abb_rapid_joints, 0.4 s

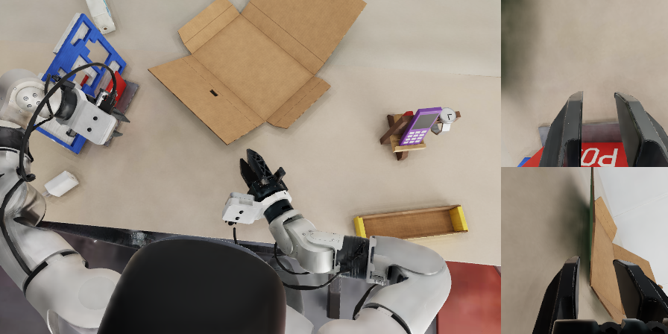R joints -52 -46 87 -28 6 35 -38, 283 24 60, 77 61 -21, 43 -24 87, 27. L joints -64 72 -62 55 -23 -56 -77, 298 267 72, 15 -46 -87, -87 36 -34, 24. Camera 83 -21 684, 29 6 -96, 19 -98 0
T_ROB_R: MoveAbsJ [-51.9,-45.7,86.8,-27.9,6.3,35.4,-38.4], vmax, fine, tool0;
T_ROB_R: g_MoveTo 26.8;
T_ROB_L: MoveAbsJ [-64.1,71.6,-62.5,54.9,-22.7,-56.3,-77.3], vmax, fine, tool0;
T_ROB_L: g_MoveTo 23.6;

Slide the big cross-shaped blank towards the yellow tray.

T_ROB_R: MoveAbsJ [-51.1,-43.0,85.5,-27.9,6.9,36.4,-39.7], vmax, fine, tool0;
T_ROB_R: g_MoveTo 28.2;
T_ROB_L: g_MoveTo 23.5;
